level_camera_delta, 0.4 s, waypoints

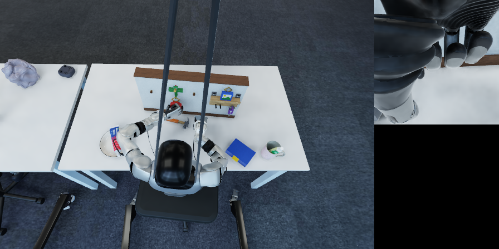R 72 999 546, -48 88 6, 14 0 99, 37, tips -39 69 131, -37 119 130, -32 75 77, -47 78 73, -57 81 60. L -50 911 624, 2 42 91, 100 3 -3, 63, tips 8 61 135, 6 138 130, 14 81 76, 29 84 75, 42 84 66. Camera 1057, 2 88 48, 100 -2 0

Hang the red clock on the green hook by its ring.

R501494505502500499499l500500500 L501499500500500500458t500500500i500500500
